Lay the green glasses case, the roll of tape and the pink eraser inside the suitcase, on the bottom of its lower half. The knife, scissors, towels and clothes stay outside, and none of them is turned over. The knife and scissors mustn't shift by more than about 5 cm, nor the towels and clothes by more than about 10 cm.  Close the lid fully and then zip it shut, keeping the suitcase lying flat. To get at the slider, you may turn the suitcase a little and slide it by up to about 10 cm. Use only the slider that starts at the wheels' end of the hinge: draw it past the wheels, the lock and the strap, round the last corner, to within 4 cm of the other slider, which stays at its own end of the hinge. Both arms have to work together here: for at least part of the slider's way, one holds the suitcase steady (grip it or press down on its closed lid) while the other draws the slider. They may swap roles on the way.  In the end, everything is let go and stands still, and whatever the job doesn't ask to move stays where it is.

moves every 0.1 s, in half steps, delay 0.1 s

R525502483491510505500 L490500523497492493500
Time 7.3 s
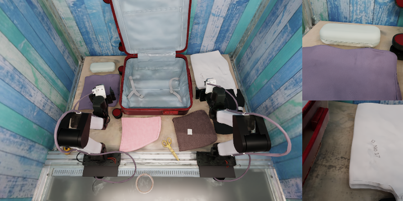C560 R576705392494538592599491511091 L424704390481521596598500520091

R551502464483518508500 L481502546492482483500
R553500460482520509500 L479498553493480482500
R561496451480524513500 L471498559492474478500
R558510441474526516500 L464508554488470476500
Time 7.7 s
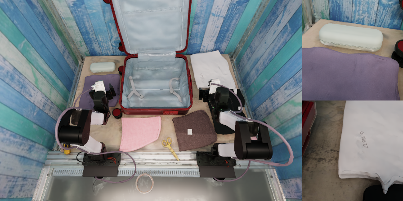C560 R581704388499543590600493504091 L423703396478524595597494524091

R551514446476524514500 L466512548488472479500
R552510440476524514500 L464512547487470477500
R554510436475528517500 L461516547486468476500
R547504444478524515500 L464514542488470479500
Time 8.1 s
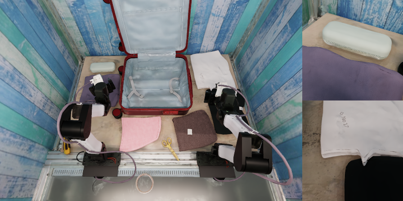C560 R590706380508553585600499492091 L420703404471530591592485535091

R545496441480526516492 L464514542487468477500
R547494437478528518492 L464518542486466476500
R543486448484526515495 L466514538488468479500
R543480445484528515495 L466516538488466479500
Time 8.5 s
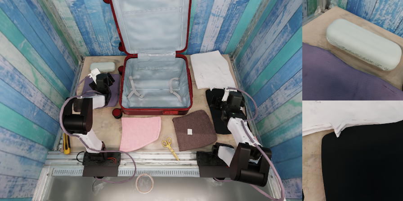C560 R599708370516563576597503477083 L417704413464538585585476547091

R542484438483528517495 L465520536487464477500
R536484446486526514500 L468518534488468482500
R535482441486526514495 L468518534489466480500
R534484434484528515495 L466522535488462479500
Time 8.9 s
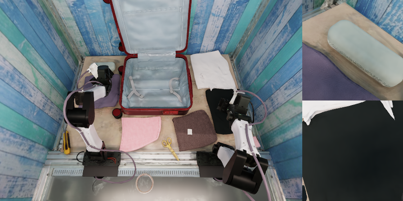C560 R606707362523571567593506463078 L415704420458545579575469558091

R532480444487526513500 L470520529488468482500
R529480441487528513500 L470520529489466480500
R530482435486530514500 L468524531487462480500
R528482442489526512500 L472522525489466483500
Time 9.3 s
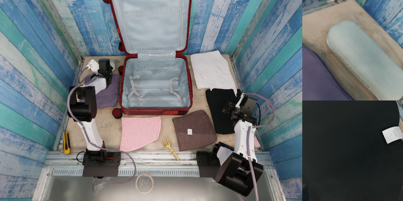C560 R612707352528577557586507449075 L413705428454552572563463568091

R528480436489528512500 L473526527488464482500
R528482429486530511500 L472530523484462480500
R522480441489526509500 L474524521487466484500
R518480437488526510500 L474528519486464483500
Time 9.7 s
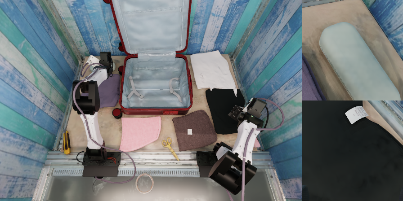C560 R618707342532583546576507435075 L412706437451558564549457576091

R521482427486530511500 L474536519482462481500
R518482439489526509500 L474530516486468486500
R512484439486524508500 L477536506483468485500
R508486440486522508500 L478540495480468485500
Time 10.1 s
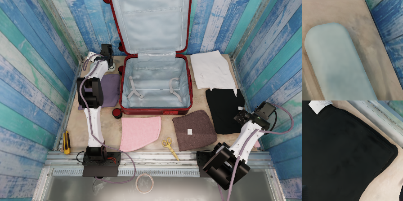C560 R622706333533587536565506424075 L411707444449564557534454582091

R513484436485524507500 L480534503485470484500
R510484451488518504500 L481536489483476488500
R503486459488512504500 L481536474481484495500
R503488462488510504500 L485530471483490498500
